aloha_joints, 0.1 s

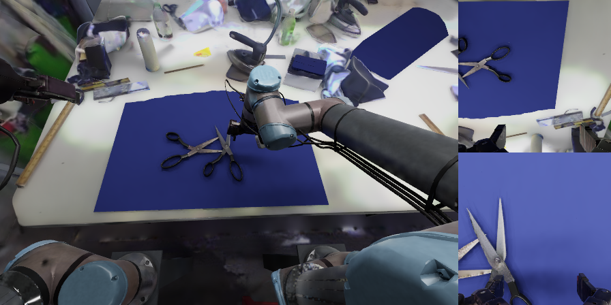R joints 101 -83 120 -130 -88 -160, 439 -75 97, 3 5 -100, -14 -99 -5, 88. L joints 72 -127 113 -103 -82 -15, 369 364 413, 47 0 -88, 1 100 0, 87. Camera 65 12 747, 45 -3 -89, -3 -100 1
[1.260, -2.211, 1.973, -1.790, -1.431, -0.256, 1.00, 1.764, -1.453, 2.096, -2.260, -1.538, -2.798, 1.00]

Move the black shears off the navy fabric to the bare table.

[1.260, -2.211, 1.973, -1.790, -1.431, -0.256, 1.00, 1.858, -1.380, 2.112, -2.319, -1.569, -3.002, 1.00]
